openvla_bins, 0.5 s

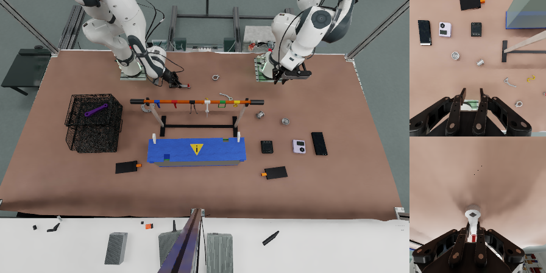R -182 -375 1211, 58 30 76, 8 -95 31, 20. L 413 -303 912, 0 32 95, -100 -2 1, 40. Camera 1050, 0 -31 -95

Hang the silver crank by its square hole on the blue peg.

129 117 94 129 127 128 0 128 128 128 128 128 128 117
